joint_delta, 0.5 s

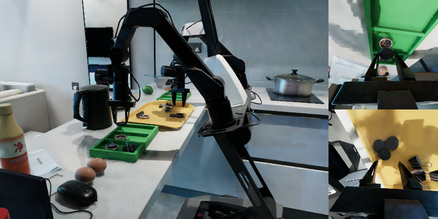R joints 47 126 -70 15 -1 -27, 244 -31 60, -7 21 -98, 94 -30 -13, 53. L joints 5 113 -68 27 9 79, 337 387 84, -3 15 -99, -96 -26 -1, 37. Camera -152 1132 389, 37 -89 -28, -92 -38 0

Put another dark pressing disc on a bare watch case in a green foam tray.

R514511485511498505499 L513512480516504503490
